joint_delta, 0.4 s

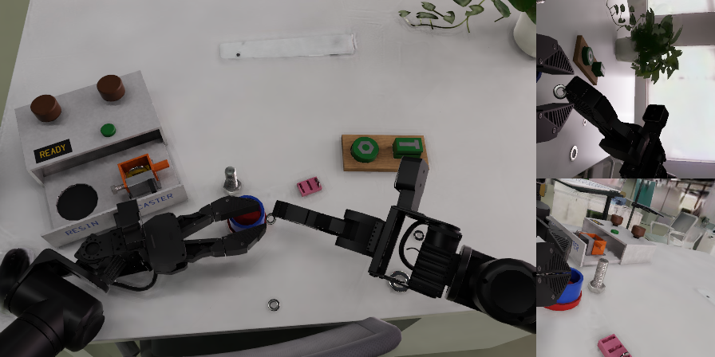R joints -30 -57 63 -117 -116 0 -10, 449 -11 81, 51 76 -40, 12 -52 -85, 1. L joints -27 45 -57 -80 46 -24 -43, 438 33 81, 25 -96 -8, -97 -25 0, 35. Camera 147 37 767, 47 -4 -88, -8 -100 0

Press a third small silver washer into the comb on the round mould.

R424496510476538574344499 L470608479363476595493501
